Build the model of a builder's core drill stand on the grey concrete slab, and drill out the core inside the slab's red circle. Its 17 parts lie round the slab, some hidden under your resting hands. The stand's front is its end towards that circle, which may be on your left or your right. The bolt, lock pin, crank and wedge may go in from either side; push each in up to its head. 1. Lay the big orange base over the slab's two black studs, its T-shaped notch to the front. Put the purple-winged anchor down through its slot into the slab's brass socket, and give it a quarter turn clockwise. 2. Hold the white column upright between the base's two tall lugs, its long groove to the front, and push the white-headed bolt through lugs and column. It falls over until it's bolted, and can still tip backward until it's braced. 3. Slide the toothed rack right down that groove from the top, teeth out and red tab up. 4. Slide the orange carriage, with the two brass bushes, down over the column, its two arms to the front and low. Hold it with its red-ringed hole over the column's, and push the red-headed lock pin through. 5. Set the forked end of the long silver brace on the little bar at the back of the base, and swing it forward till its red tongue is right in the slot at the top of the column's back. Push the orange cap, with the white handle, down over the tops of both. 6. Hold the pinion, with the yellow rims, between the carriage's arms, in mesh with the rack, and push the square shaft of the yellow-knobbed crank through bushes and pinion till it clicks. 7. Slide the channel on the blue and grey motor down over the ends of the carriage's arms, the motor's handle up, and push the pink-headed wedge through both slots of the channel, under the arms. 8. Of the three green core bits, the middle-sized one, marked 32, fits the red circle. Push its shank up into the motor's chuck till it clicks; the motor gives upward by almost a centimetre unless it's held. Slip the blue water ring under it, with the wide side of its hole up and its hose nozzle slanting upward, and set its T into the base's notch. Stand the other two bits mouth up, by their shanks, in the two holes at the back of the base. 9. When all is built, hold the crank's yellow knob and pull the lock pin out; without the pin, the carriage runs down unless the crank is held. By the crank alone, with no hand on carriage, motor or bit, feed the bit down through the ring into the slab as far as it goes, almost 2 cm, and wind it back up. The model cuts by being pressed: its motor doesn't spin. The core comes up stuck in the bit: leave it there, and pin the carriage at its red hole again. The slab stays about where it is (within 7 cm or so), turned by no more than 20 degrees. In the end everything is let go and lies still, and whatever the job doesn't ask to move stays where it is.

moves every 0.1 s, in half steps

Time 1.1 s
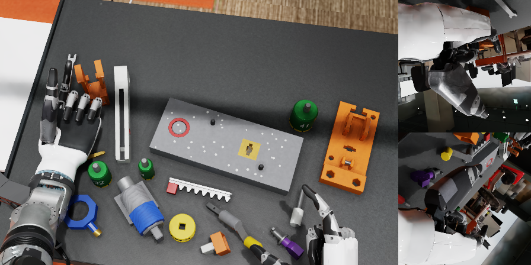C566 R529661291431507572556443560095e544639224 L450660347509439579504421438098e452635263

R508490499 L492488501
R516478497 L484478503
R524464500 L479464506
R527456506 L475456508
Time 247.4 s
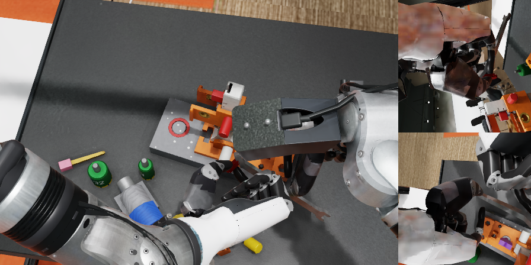C566 R531651300482588455497545589025e559598256 L512643303506539592419448528004e457582282

R490516491
R494512491
R494512491
R494510491
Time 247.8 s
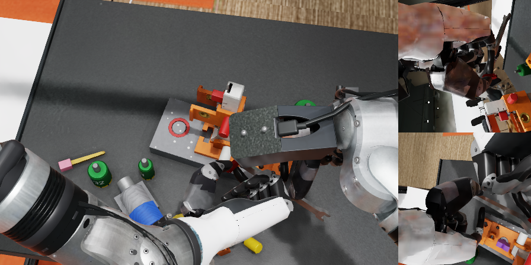C566 R530652299482588456496545589025e559599256 L512643303506539592419448528004e457582282

R495506493
R495508493496500501486
R494512491496500501486
R496512490496500501482
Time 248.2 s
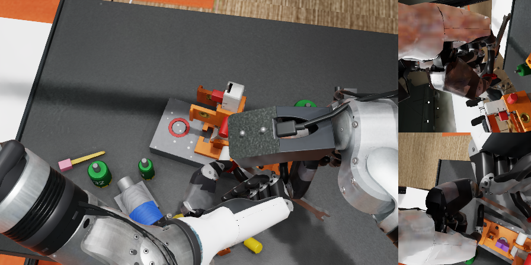C566 R530653299481588456496545589011e559599256 L512643303506539592419448528004e457582282

R496510490496500501489
R499508492
R499508492
R499508492
R499508492
R499506492
R499506494
R499504494
R499504496
R499502496
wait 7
L500498502500500500514
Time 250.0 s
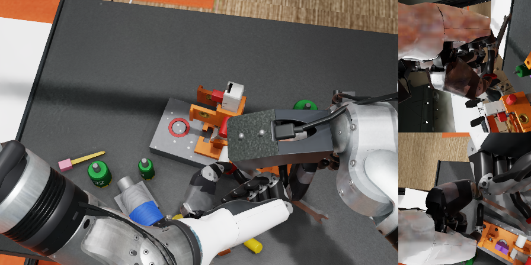C566 R529653298481587455497545589007e559600256 L512643302507539592420448528004e457582282

L500498502500500500511
L500498502500500500506
hold
hold
hold
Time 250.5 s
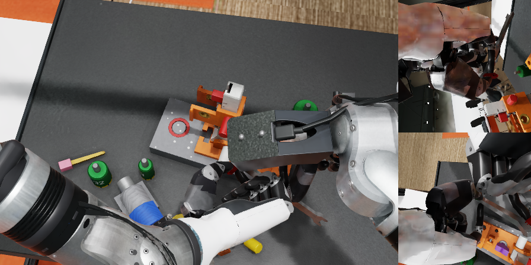C566 R530654298481587454497546589007e559600256 L512643303507539592420448529007e457582282

L497498496500498500519
L499496492500500500519
L501488480498500500512
L505480469498502500505
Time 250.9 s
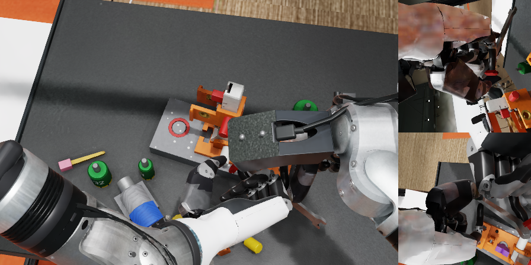C566 R530654298481587454497546588007e560600256 L511641302505538592419447526022e457581281

L506472463
L504474461
L499490470494504501500
L499504480494504503500
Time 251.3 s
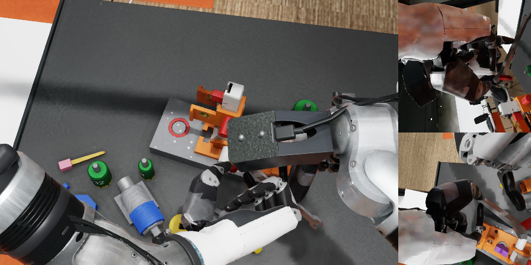C566 R529654298481587454496547588007e559600256 L512635299506537593418448526022e457577280

L498510488494502503500
L500512488496504503500
L500512490496504503500
L500512490496504503500
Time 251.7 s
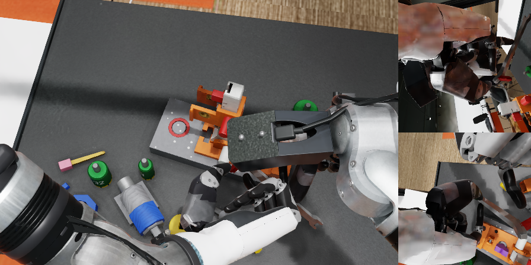C566 R529654298481587454496546588007e559600256 L512635298506538592418449526022e457577280

L499510492
L499508494
L499506496
hold
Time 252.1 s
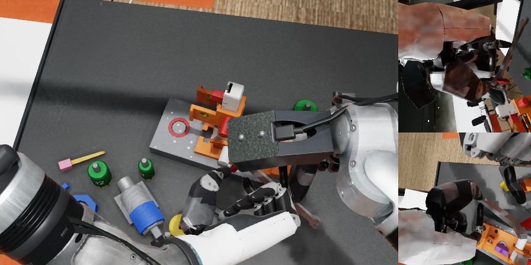C566 R529654298481587454497546589007e560600255 L512636297507539592419448528022e457577280

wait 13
R517500503508502509498
R533502505515504516498
R546506496518504523498
R545510489521502527498
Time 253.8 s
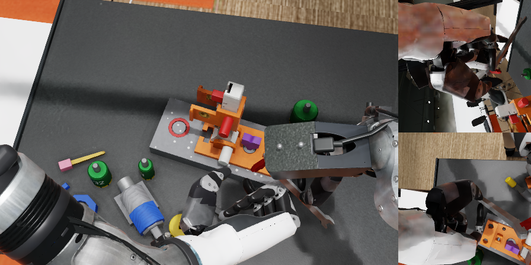C566 R536655298472588461497540592007e564601248 L512636297507539592419448528022e457577280

R542510483521500527498
R532506485522498525498
R522500488520498521498
R513498494515498516498
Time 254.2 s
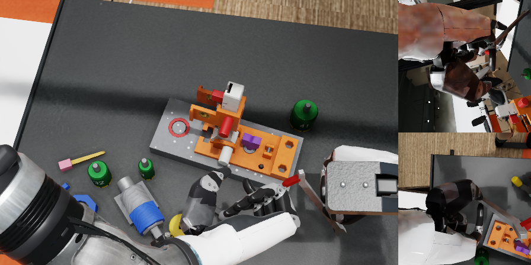C566 R543658294461587471493529595007e568601238 L512636297507539592419448528022e457577280

R509498494510498513498
R511502492508500511498
R516504487508502511498
R516504487508502509498
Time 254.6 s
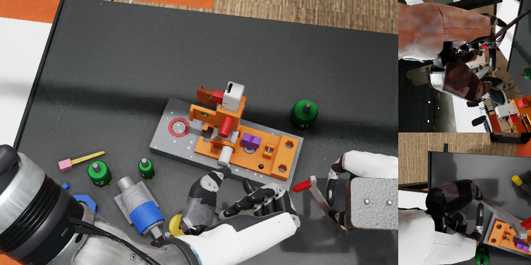C566 R545658293456586475491523597007e569601235 L512636297507539592419448528022e457577280

R514502489508502509498
R513502490508502509498
R511502490506502509498
R507500493503500506498
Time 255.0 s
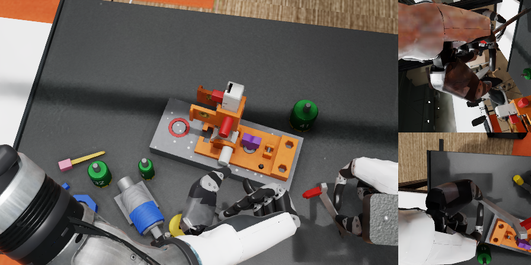C566 R547659292453586479491519598007e570601233 L512636297507539592419448528022e457577280

R503500495
R503500493
R501502494
R501502494
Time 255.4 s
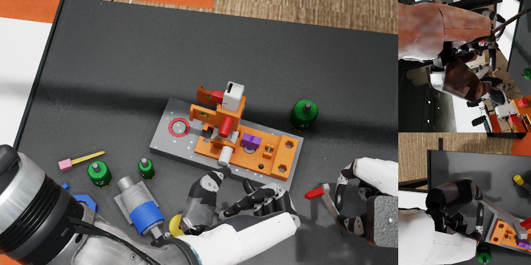C566 R547659292452585480491518598007e570601233 L512636297507539592419448528022e457577280

R501500496
hold
hold
hold
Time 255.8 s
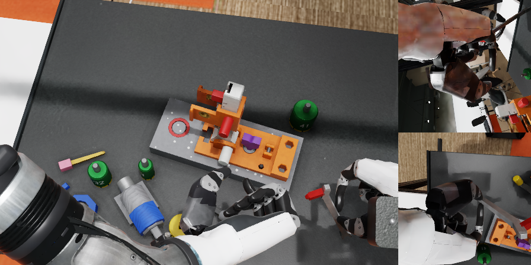C566 R547659292452585480491518598007e570601232 L512636297507539592419448528022e457578280

hold
Le483522507
Le470548515
L502494502e462566516
L507486503e467570511
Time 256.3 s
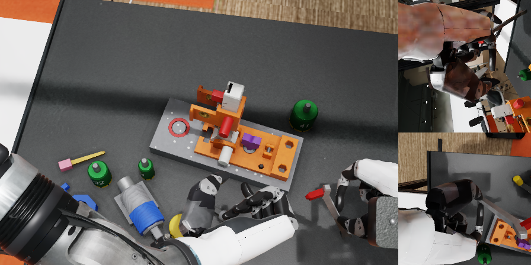C566 R547659292452585480491518598007e570601232 L512638296506541591420448529022e453586282

L505486505e471578507
L501490506e474584504
L496490511
L494492511
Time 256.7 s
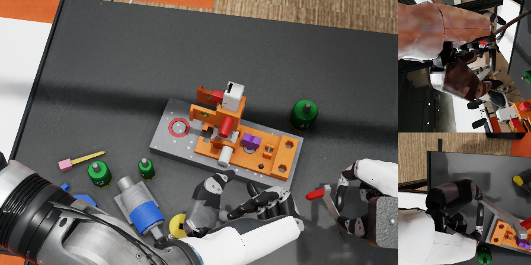C566 R547659292452585480491518598007e570601232 L513636297508539592419448529022e450595283

L493498507
L492508501
L494506501
L496504501
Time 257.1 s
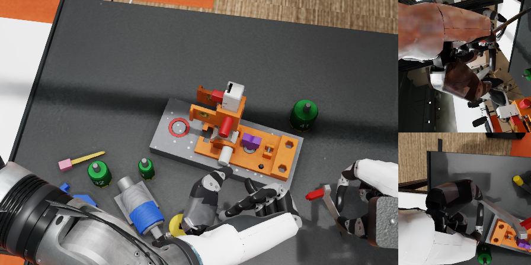C566 R547659292452585479491518598007e570601232 L513636297507539592419448528022e449597283

hold
hold
L485494507487492492500
L470484515475484484500
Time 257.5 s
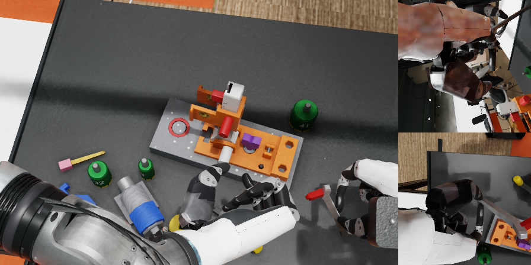C566 R547659292452585479491519598007e570601232 L511635299504540591417451526023e447597282

L457486511464480480500
L461494498460484476500
L463498494460484476500
L462496492459482474500
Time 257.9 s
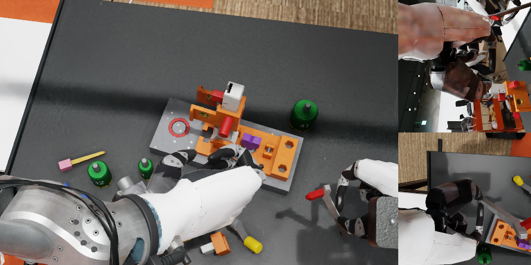C566 R547659292452585479491519598007e570601232 L502633302499558581408467523023e434594278

L462496490461482474500
L462496490461480474500
L464496488461480474500
L465496487461478474500
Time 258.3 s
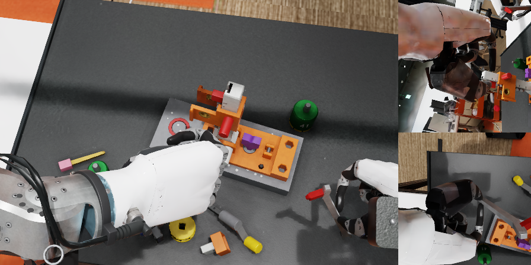C566 R547659292452585479491519598007e570601232 L494633301498574567402484515023e425592271

L465496487461476474500
L466496489461476474500
L466498491461476474500
L466498493461476474500
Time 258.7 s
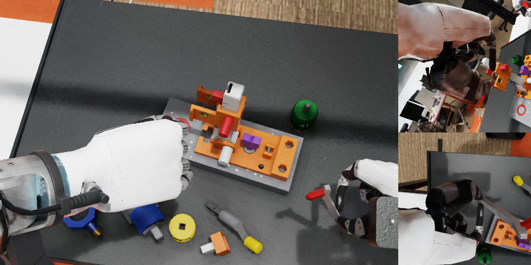C566 R547659292452585479491519598007e570601232 L486632301500586551400499502023e419590263

L468500493461476474500
L466498493461474474500
L468498493461474472500
L469498495461474472500
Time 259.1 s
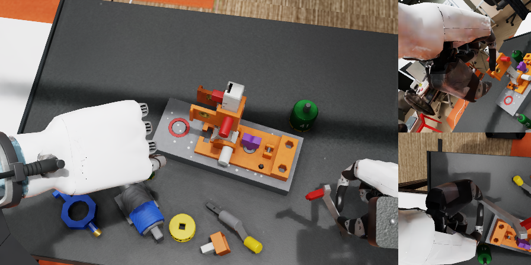C566 R547659292452585479491519598007e570601232 L480632301505594534402511485023e415588257

L469500497461476472500
L469502497461476472500
L469500497461474470500
L469500499460474468500
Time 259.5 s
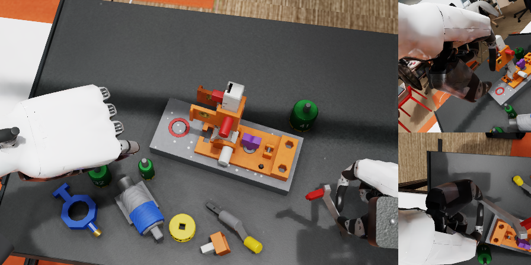C566 R547659292452585479491518598007e570601232 L473633301515598515407519469023e414587253

L470498501460474468500
L470498503462474468500
L468496505462474468500
L468496505464474465500
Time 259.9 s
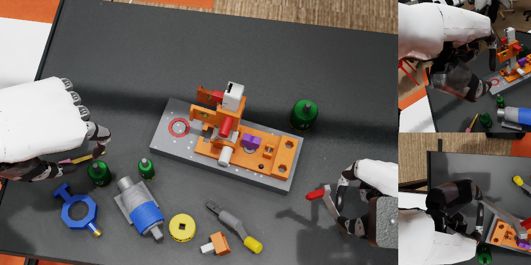C566 R547659292452585479491518598007e570601232 L467634302528596498416523451023e414588253

L469494507464476465500
L469494509466476463500
L469492511467476463500
L466492514467474463500
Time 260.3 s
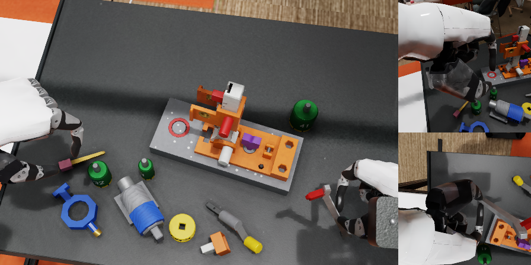C566 R547659292452585479491519598007e570601232 L461636302544588483427524436023e414590254

L468492515472476464500
L472490517476478467500
L476488516481482473500
L484486513489486480500
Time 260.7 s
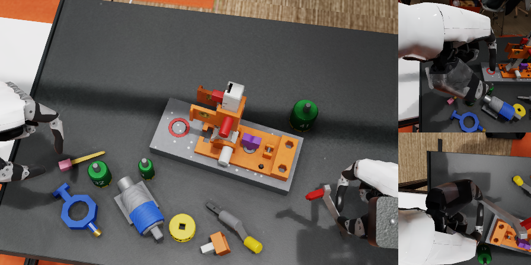C566 R547659292452585479491518598007e570601232 L457636303558578475437523426023e415595257

L486488512491488481500
L484490511491488483500
L482490513491486481500
L480490513491484481500
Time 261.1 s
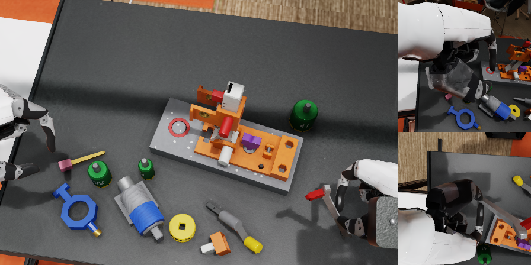C566 R547659292452585479491518598007e570601232 L455637304565571473442522421023e415597258

L482490513491486481500
L488488512494488487500
L492488511499492492500
L493490509501494496500
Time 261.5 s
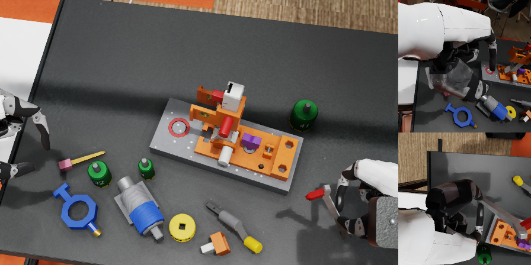C566 R547659292452585479491518598007e570601232 L454637304569567472446522419023e415599259

L495490509501494496500
L495490509501494496500
L497490509501494496500
L497492509501494496500
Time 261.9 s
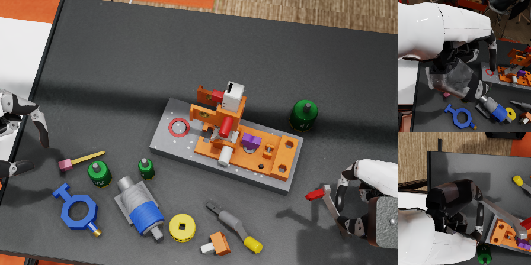C566 R547659292452585479491518598007e570601232 L453636305570566473447523418023e415599259

L497494505
L498496502
hold
hold
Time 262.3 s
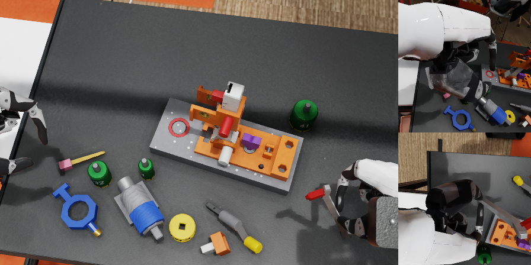C566 R547659292452585479491518598007e570601232 L453635305571566475449524417023e415599258

hold
R488492526503510504498
R476484553505518507498
R473482559506522509498
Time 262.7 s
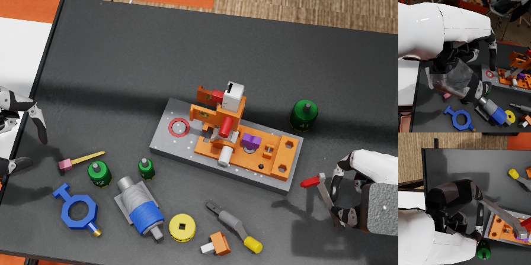C566 R545657296449584483496517598007e569602234 L453635305571566475449524417023e415599258

R468482564506524511498
R464482567504528512498
R467484560504524512498
R467484560502526512498
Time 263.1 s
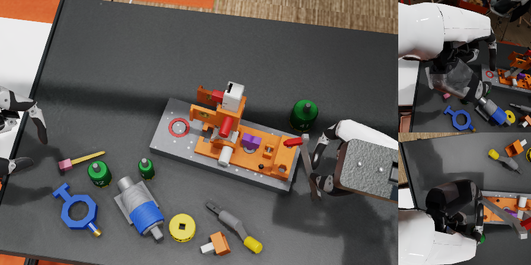C566 R539655306441580493509516598007e567605239 L453635305571566475449524417023e415599258

R466484566504528512498
R469484558504524510498
R471486556503526508498
R471484556503526508498
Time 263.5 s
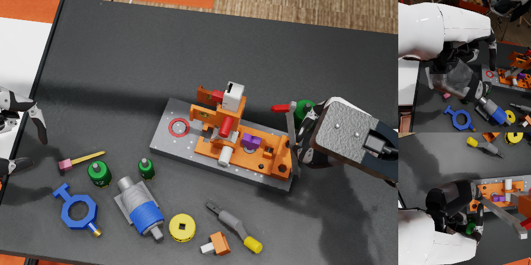C566 R533654316436577503523516596007e564608245 L453635305571566475449523417023e415599258

R467484556504524510498
R478490548503522508498
R484496539505518505498
R485498533505514503498
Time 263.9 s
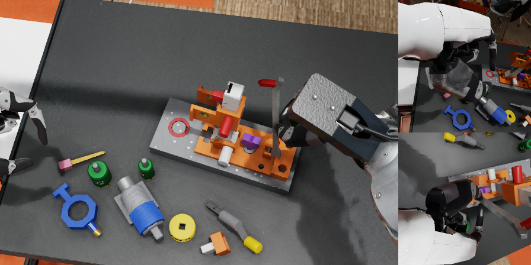C566 R529654323433573511534517592007e561611250 L453635305571566475449523417023e415599258

R486496529504512501498
R490494524504508499498
R495498517504504499498
R496502513
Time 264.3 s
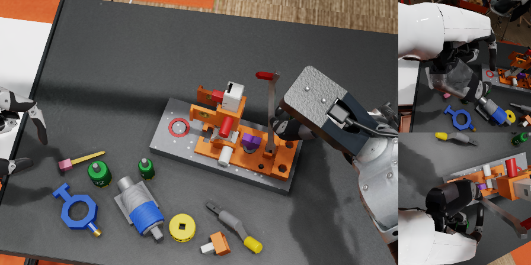C566 R528655325432572515539518590007e559612252 L453635305571566475449523417023e415599258

R495506509
R495508507
R497506505
R495500505
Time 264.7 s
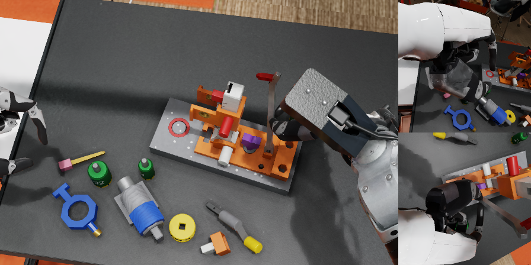C566 R528656326432571515539518590007e558613252 L453635305571566475449523417023e415599258

R495498505503498495498
R495498505503498495498
R495498505503498495498
R495496505503496495498
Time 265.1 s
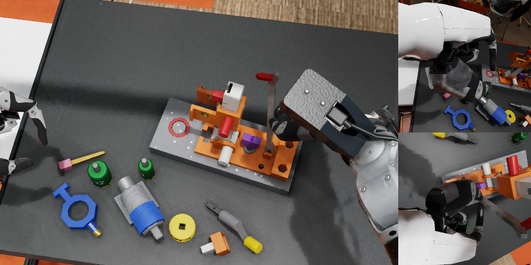C566 R528656326432572516539517590007e558613252 L453635305571566475449523417023e415599258

R494496503
R496498503
R496498503
R498498500
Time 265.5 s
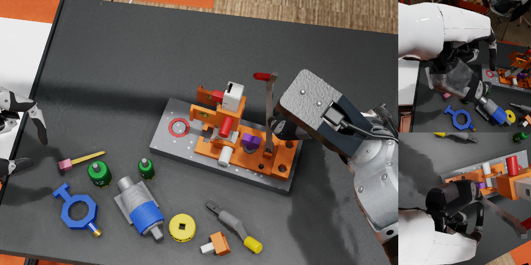C566 R528656326433572516538516591007e558613252 L453635305571566475449523417023e415599258

R500498500
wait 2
R502502500502502500498
R502506502502504500498
R502508502
R504508501
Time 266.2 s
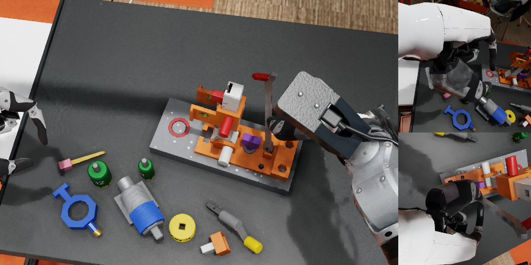C566 R527657327433573517539515591007e558613252 L453635305571566475449523417023e415599258

R504508501
R504506501
R502506500502502502498
R501506496504502499498
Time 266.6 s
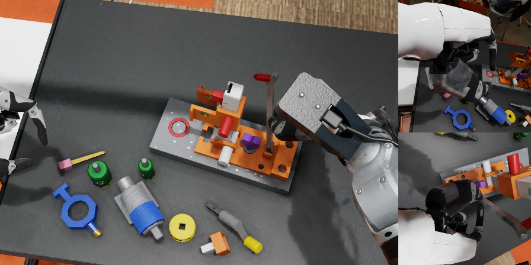C566 R528658327433572517540515591007e558614252 L453635305571566475449523417023e415599258

R499506494508500499498
R497502494510498498498
R499502494512498498498
R497500492512500496498
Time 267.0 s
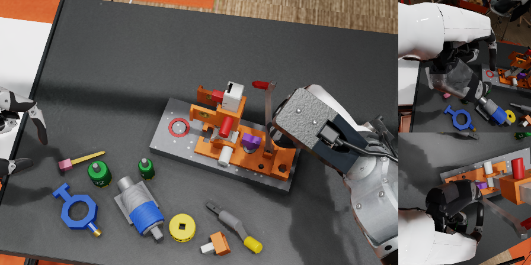C566 R528659325434572521539509592007e559616249 L453635305571566475449523417023e415599258

R497500492512500496498
R499502492512500496498
R501504492512498496498
R499504492512498496498
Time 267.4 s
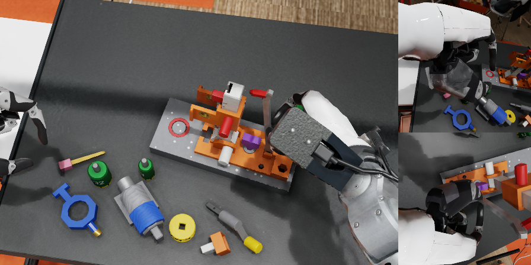C566 R527659324436573525538502592007e560617247 L453635305571566475449523417023e415599258

R499500494508498499498
hold
hold
hold
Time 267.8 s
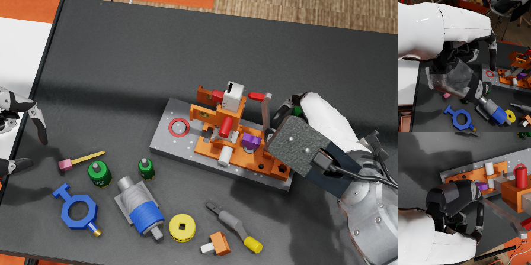C566 R527659324436572526537500593007e560617245 L453635305571566475449523417023e415599258

hold
hold
hold
hold
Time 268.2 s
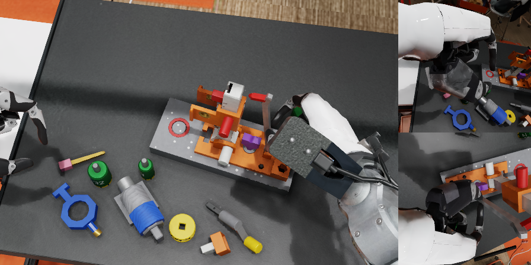C566 R527659323436572526538500593007e560618245 L453635305571566475449523417023e415599258

R500504500500500498498
R498508500
R494508503498500490498
R490508504495500485498
R492508499497502484498
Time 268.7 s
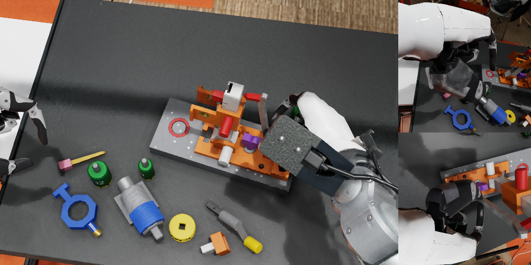C566 R526660324440575526538499593007e560618247 L453635305571566475449523417023e415599258

R493506497502502489498
R496504499501500494498
R498504502495500497498
R501504504492500499498
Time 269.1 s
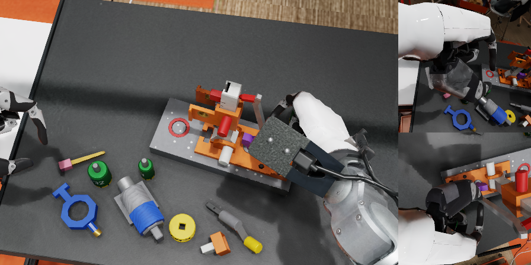C566 R526660324442577526538498593007e559618247 L453635305571566475449523417023e415599258

R501504506490500502498
R500504502496500499498
R498504498500500498498
R497502494505500495498
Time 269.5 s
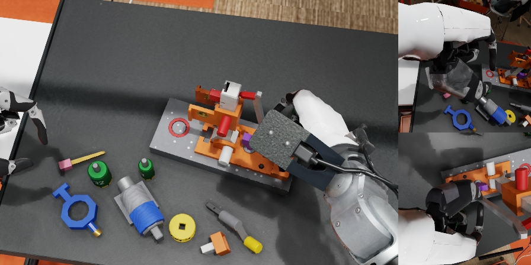C566 R526660324442578524538499593007e559617248 L453635305571566475449523417023e415599258

R497502494507500495498
R498502498501500496498
R498502502496500499498
R501504504492500499498
